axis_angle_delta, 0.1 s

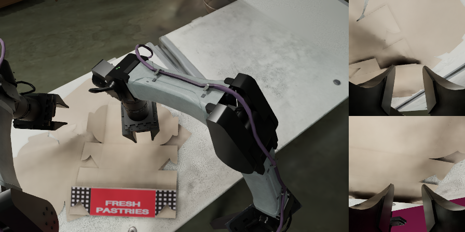R 353 -58 84, 2 -1 -100, -42 -91 0, 44. L 532 112 103, 31 -17 -94, 76 -55 35, 44. Camera 99 -1 685, 39 -25 -89, -54 -84 0

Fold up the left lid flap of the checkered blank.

right position: -0.5 0.4 -0.1; rotation: 0.14 0.97 -0.19 1.9; gripper: 4.3
left position: -0.7 -0.7 -0.6; rotation: -0.46 0.89 -0.02 2.8; gripper: 4.3
